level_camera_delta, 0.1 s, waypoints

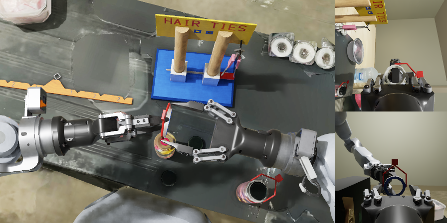R 5 715 141, -97 0 25, 25 0 97, 69. L -9 715 141, 99 2 12, 2 -100 0, 51. Camera 1134, 0 98 22, 100 0 0

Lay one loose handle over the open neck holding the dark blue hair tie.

R499500500500500500504 L498502501499501500459
